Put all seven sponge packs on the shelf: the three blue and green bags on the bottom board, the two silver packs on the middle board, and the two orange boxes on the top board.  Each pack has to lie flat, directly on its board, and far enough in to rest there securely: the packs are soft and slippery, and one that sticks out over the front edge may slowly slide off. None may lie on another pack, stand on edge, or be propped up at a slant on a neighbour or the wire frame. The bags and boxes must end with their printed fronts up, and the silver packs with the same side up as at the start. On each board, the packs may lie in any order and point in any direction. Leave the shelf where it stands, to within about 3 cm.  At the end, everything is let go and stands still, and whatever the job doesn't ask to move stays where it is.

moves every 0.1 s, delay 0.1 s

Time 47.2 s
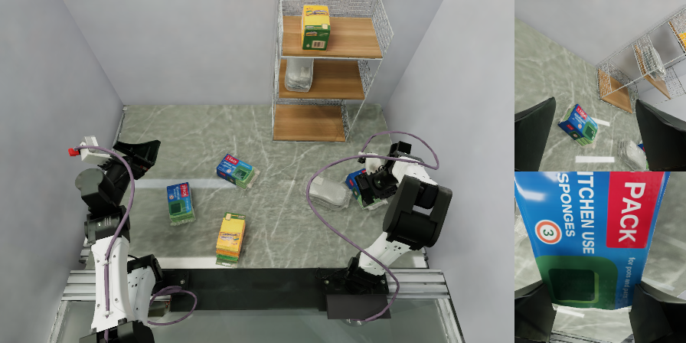C560 R605739364486597522593505538065 L428668371510505599568426497085

R503508507503503499490
R503503506502502499520
R503502505502501499520
R503502504501501499517
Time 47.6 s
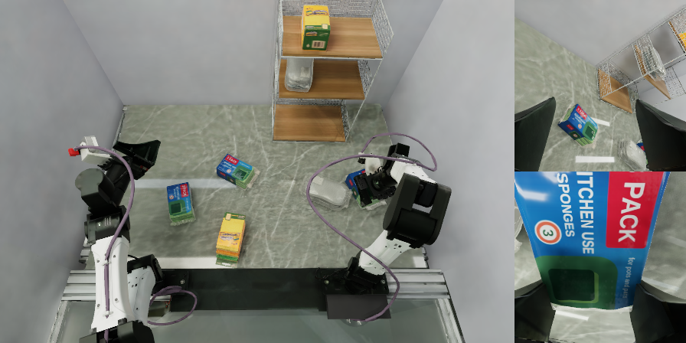C560 R605740365487596523593504536074 L428668371510505599568426497085

R502502504
R502502503
R501502502
hold
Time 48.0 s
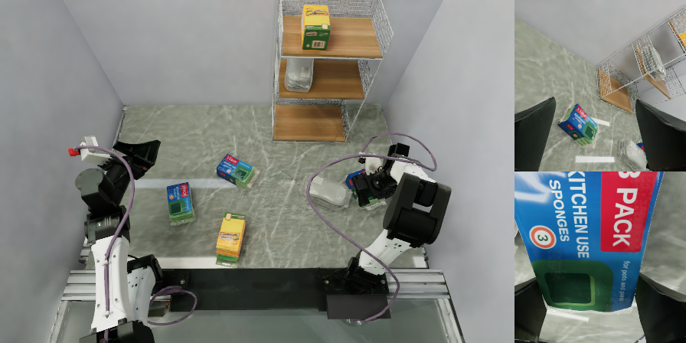C560 R605741365488596524594503535083 L428668371510505599568426497085

R500500501503500501500
R500499501506500502500
R499498501514500505500
R499494503522499509500
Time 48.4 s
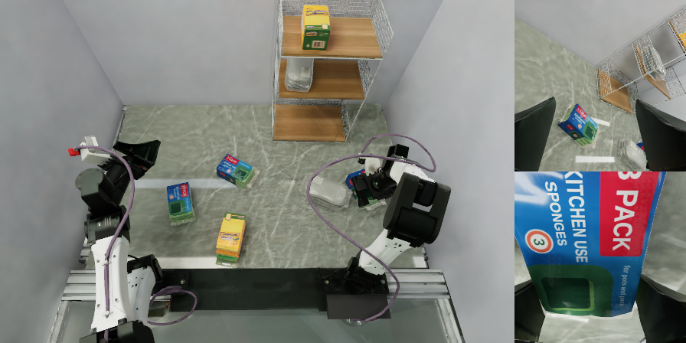C560 R605743365487596525594503535083 L428668371510505599568426497085

R500488508535499512500
R501483515544498514500
R499483520551496515500
R498482524554494515500
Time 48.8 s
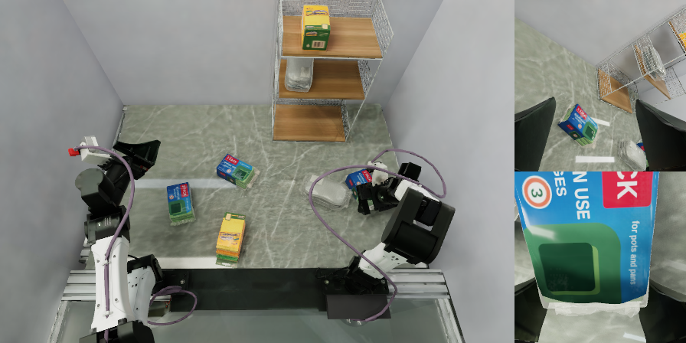C560 R605743362480585549595506530083 L428668371510505599568426497085

R496483524552493514500
R494484521549492513500
R492486516542492511500
R492486512536493510500
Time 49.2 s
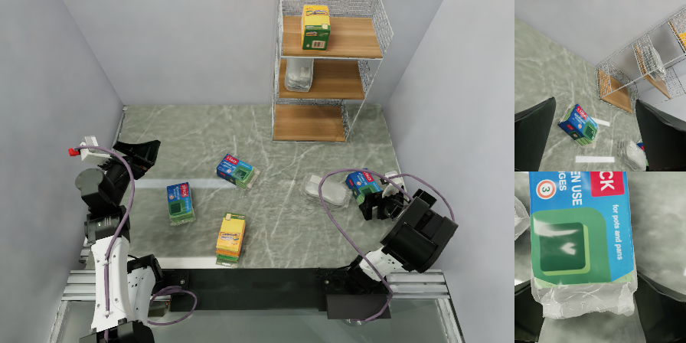C560 R606742365473555579595503530083 L428668371510505599568426497085

R500500500500500500500
R500500500500500500500
R500495496490501498500
R500496495490501499500
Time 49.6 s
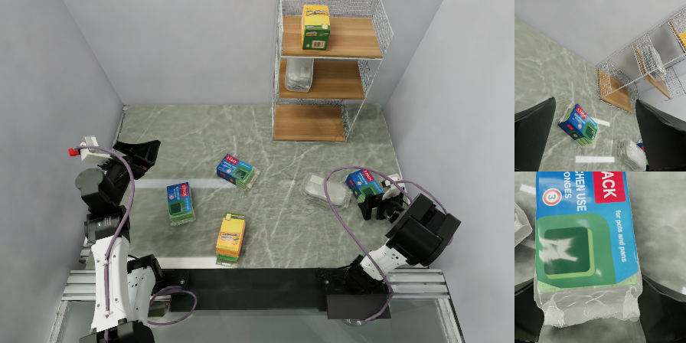C560 R606741367471547584595502532083 L428668371510505599568426497085

R501496495494501500500
R502496498
R501496500
R501497500
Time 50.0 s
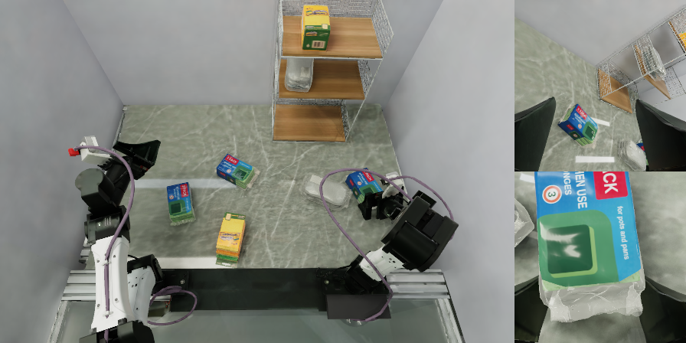C560 R606741366472552581595505530083 L428668371510505599568426497085

R501497500
R501497500
R501497501
R501497502
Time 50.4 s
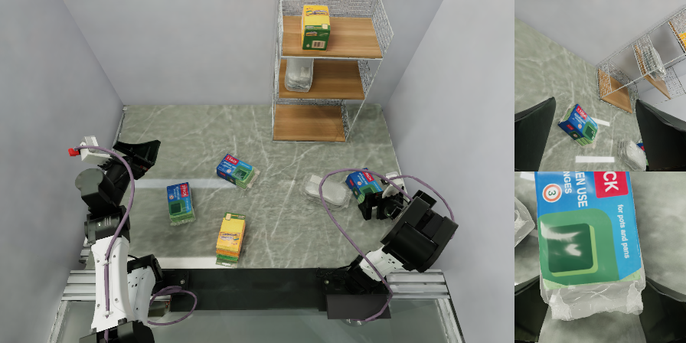C560 R606741365472554580595505530083 L428668371510505599568426497085

R502497502
R502497503
R501493504505498500500
R500490505508498501500
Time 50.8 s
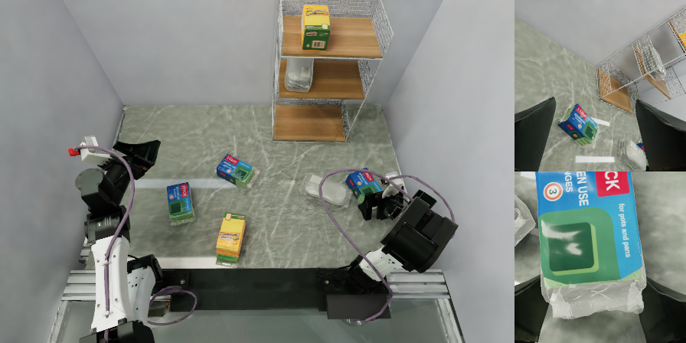C560 R606741365472554579595505530083 L428668371510505599568426497085

R499488506512497503500
R498486507517495504500
R497488506520495506500
R493493503520495508500
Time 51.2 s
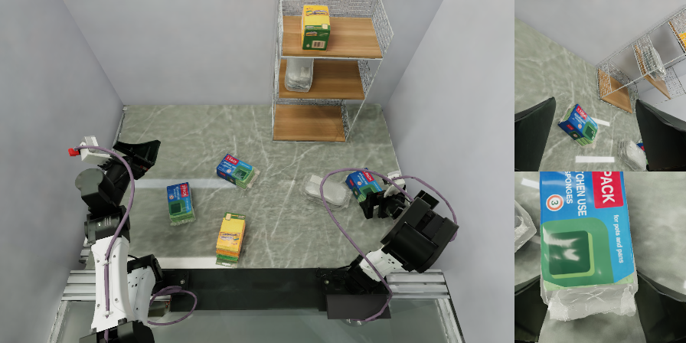C560 R607738367471547583595503532083 L428668371510505599568426497085

R491496502518495508500
R491493503516495507500
R494490503513496505500
R495491502509497504500
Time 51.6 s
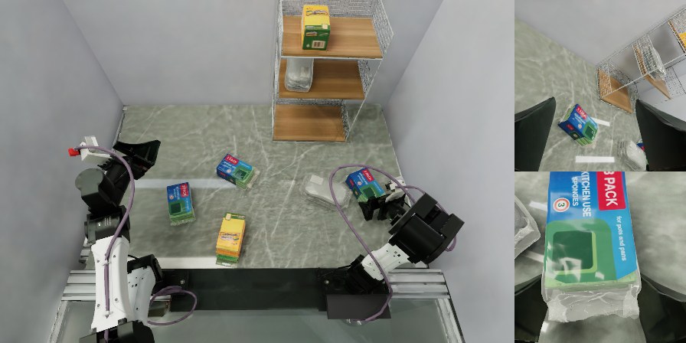C560 R606738368466533588593501535083 L428668371510505599568426497085

R494495499506498504465
R493499497503499505465
R493501495502499506476
R494501496501499505483
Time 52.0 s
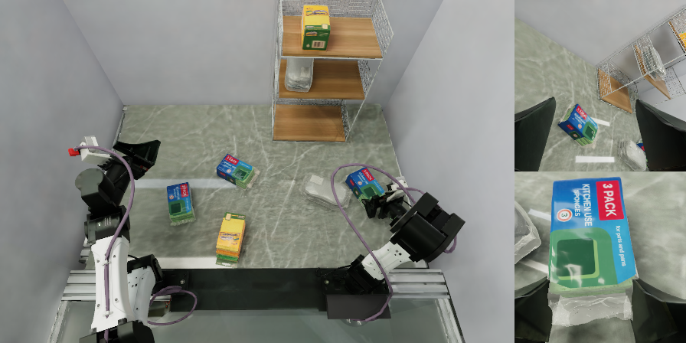C560 R606736369465529589593500536066 L428668371510505599568426497085

R496501497500499504483
R497501498500500502483
R498501499
hold
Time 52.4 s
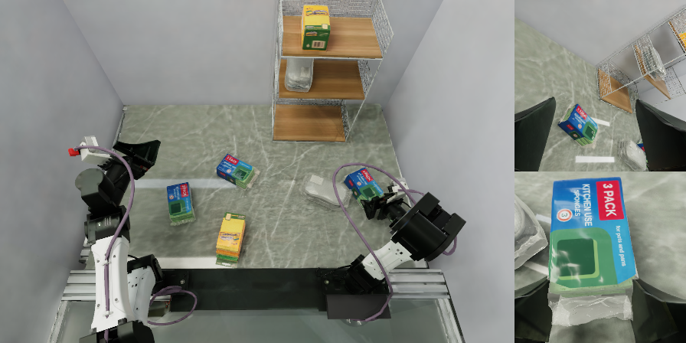C560 R604736368463526589593503537066 L428668371510505599568426497085

R501495500
R501489501
R499475503
R499462507
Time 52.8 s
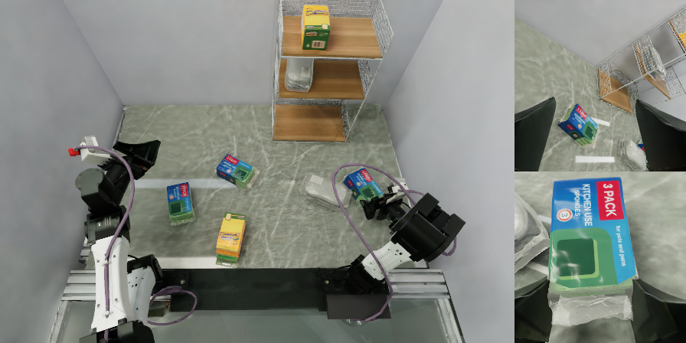C560 R604735368463526589593504537066 L428668371510505599568426497085

R489455519500503499490
R478454530499505499490
R458465540496509501490
R450472546495514502490
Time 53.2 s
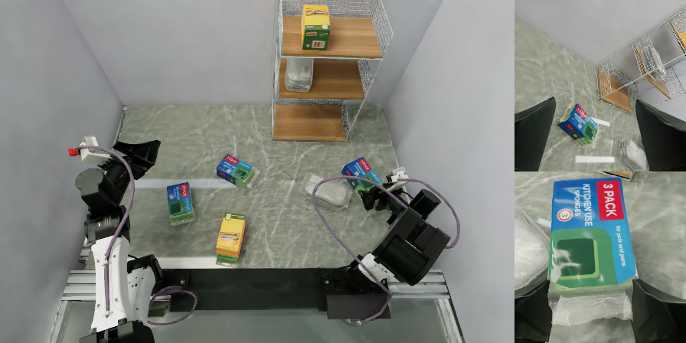C560 R597722373461525589592502540066 L428668371510505599568426497085

R448481549497519501490
R451485550499524500490
R454488551502528498490
R455488554505530497490
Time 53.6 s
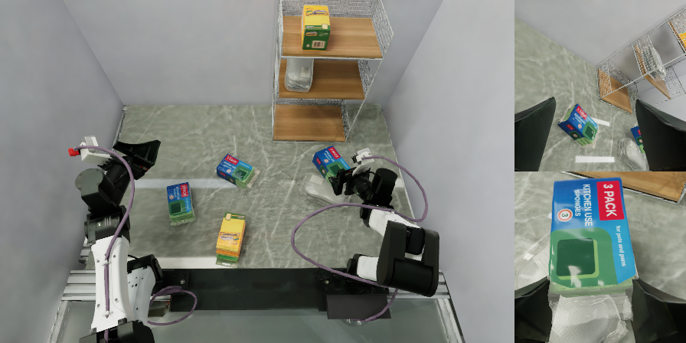C560 R571721383461532586592507539066 L428668371510505599568426497085

R461489553509530496490
R465496547509529497490
R476503536508527498490
R483503529507524498490
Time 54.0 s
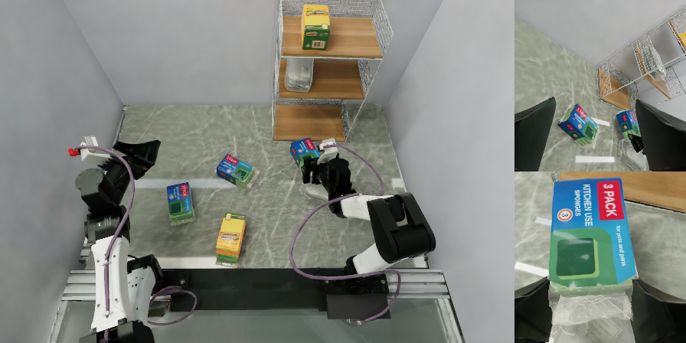C560 R551726394474535590596503527066 L428668371510505599568426497085

R493489527511521499490
R497478526513517500490
R501478519511513501490
R503477516510510501490
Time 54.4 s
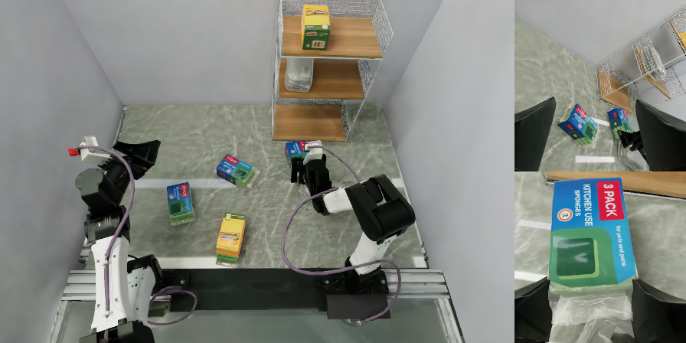C560 R547732398486537592599500515066 L428668371510505599568426497085

R503477514509508501490
R502477514509507501490
R501477513509506501490
R501477513509506501490
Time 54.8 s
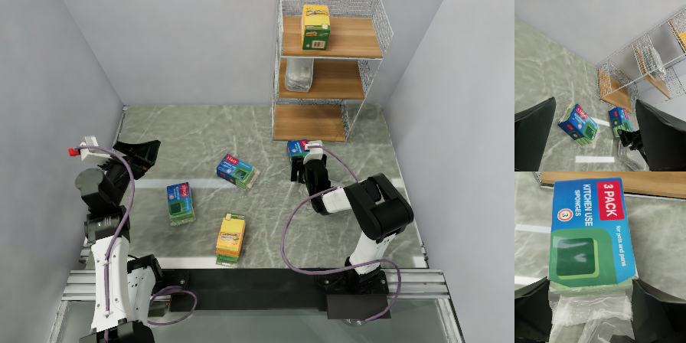C560 R547731399489536593599500512066 L428668371510505599568426497085

R500480511508505501490
R501486507506504500490
R502493504503503500490
R503498501
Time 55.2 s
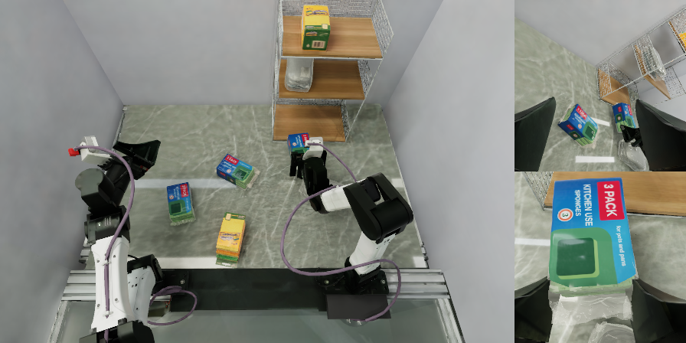C560 R547726402492529595600500508066 L428668371510505599568426497085

hold
hold
hold
hold
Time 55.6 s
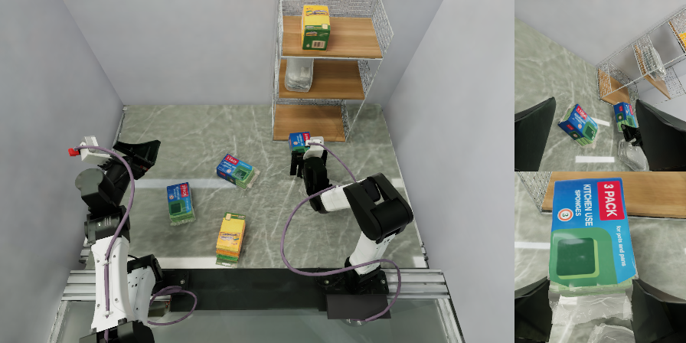C560 R547726402494528596600500507066 L428668371510505599568426497085

R500501505500500500490
R499501512502500499490
R496501529503501499490
R493502543503501499490
R489501554
R489500559
